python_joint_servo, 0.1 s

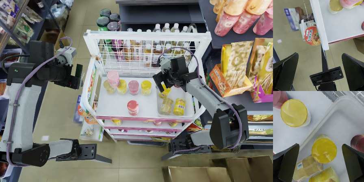R joints 15 82 57 -25 -14 -16, 337 -186 141, 54 39 -75, 59 -81 -1, 87. L joints -8 76 97 -77 7 11, 270 257 314, 54 -19 -82, -35 -94 -1, 86. Camera -101 -22 896, 46 -1 -89, -5 -100 -1
right.servo_j([0.267, 1.424, 0.995, -0.444, -0.245, -0.272])
right.gripper.move(0.087)
left.servo_j([-0.135, 1.335, 1.700, -1.337, 0.119, 0.186])
left.gripper.move(0.086)

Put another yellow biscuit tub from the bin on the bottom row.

right.servo_j([0.233, 1.403, 0.961, -0.472, -0.273, -0.332])
left.gripper.move(0.087)
